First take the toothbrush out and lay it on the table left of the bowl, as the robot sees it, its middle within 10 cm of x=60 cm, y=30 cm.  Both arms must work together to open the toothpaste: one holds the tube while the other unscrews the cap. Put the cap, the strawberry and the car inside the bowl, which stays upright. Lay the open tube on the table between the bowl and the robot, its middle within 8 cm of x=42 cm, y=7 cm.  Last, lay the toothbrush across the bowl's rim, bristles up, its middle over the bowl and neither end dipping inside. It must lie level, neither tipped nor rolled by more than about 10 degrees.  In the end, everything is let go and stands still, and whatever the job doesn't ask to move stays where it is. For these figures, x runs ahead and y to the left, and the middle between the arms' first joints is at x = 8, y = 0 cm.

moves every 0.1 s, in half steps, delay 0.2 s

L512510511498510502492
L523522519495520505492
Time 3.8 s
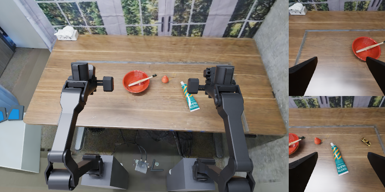C561 R567666357501566575600502497087 L445668362503567574600500496086

L546542538492540511483
L561554551489554514485
L577568562487568516471
L585574568486574518488
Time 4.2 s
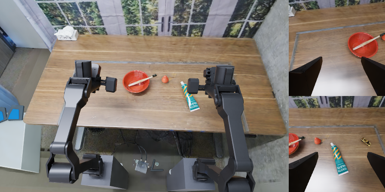C561 R567666357501566575600502497086 L453675368517572568596504472053

L585578568486574518481
L585578568486576520500
L581576565486574518494
L579574565486572518507
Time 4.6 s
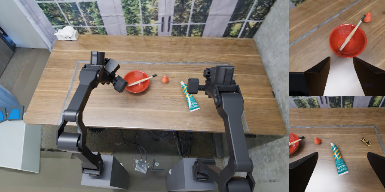C561 R567666357501566575600502497086 L467689380536579549573508432033

L567560554489560514500
L556550546491550513500
L539534530494534509500
L524524521497524505500
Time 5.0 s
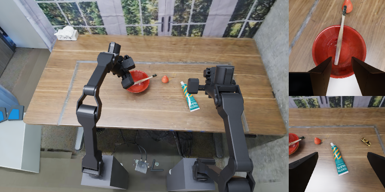C561 R567666357501566575600502497086 L483705392545587519530505405034

L513510509500512502500
L504502503
hold
hold
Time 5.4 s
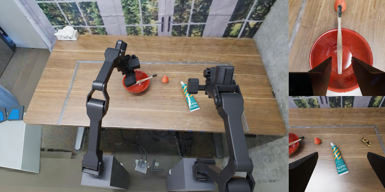C561 R567666357501566575600502497086 L486708394544589513520504402034

hold
L504512503
L509526506
L518550510500498500500
L526566511
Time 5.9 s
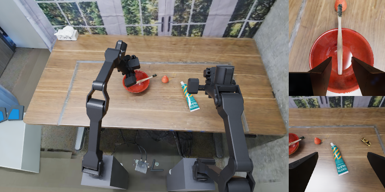C561 R567666357501566575600502497086 L486710395545589513520504402034

L527562509
L523552509
L517534507
L511522504
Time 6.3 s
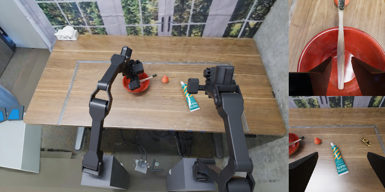C561 R567666357501566575600502497086 L491722396544589513521504402034

L505512503500498498466
L504504501500498498466
L500500500500500500480
L500500498498500500488
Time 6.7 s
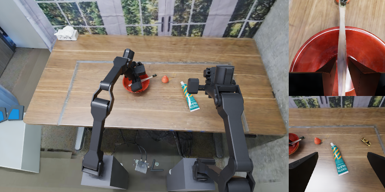C561 R567666357501566575600502497086 L493726397545588514522505402012

L500500500500500500488
L500500500500500500488
hold
hold
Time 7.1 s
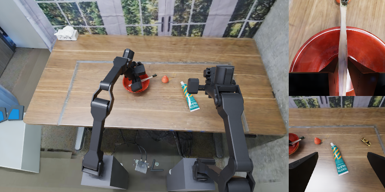C561 R567666357501566575600502497086 L493725397545588513522504402012

hold
L500482500499500504490
L500462498498500508490
L498432498504496509490
L497414495510494510490
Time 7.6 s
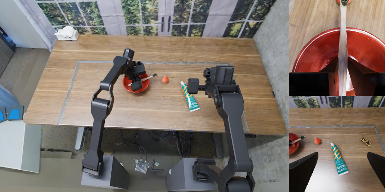C561 R567666357501566575600502497086 L493722397542590513521504402012

L494418499509484504490
L492432498504476499490
L462462495494472499490
L432480495489472502490
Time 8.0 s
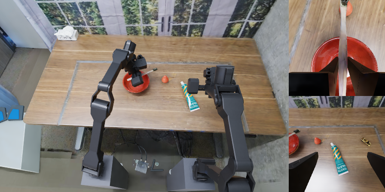C561 R567666357501566575600502497086 L492707397538590521530510405012

L395502494481464504490
L373518493476456508490
L363524491475450505490
L361524491476448506490
